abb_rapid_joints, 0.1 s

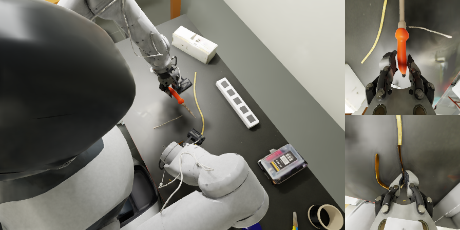R joints -154 92 118 -113 81 28 -14, 312 -57 12, 26 10 -96, 36 -93 0, 3. L joints -39 -73 89 -98 6 -18 18, 406 223 82, 11 -38 -92, -98 -17 -6, 24. Camera 161 -199 970, 19 34 -92, 87 -50 0
T_ROB_R: MoveAbsJ [-153.7,91.6,118.4,-112.8,80.9,28.0,-14.3], vmax, fine, tool0;
T_ROB_R: g_MoveTo 2.9;
T_ROB_L: MoveAbsJ [-39.1,-73.1,88.8,-98.4,6.0,-17.8,17.5], vmax, fine, tool0;
T_ROB_L: g_MoveTo 24.4;

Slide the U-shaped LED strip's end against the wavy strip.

T_ROB_R: g_MoveTo 0.0;
T_ROB_L: MoveAbsJ [-41.5,-66.1,93.0,-105.3,5.1,-10.3,20.5], vmax, fine, tool0;
T_ROB_L: g_MoveTo 0.0;
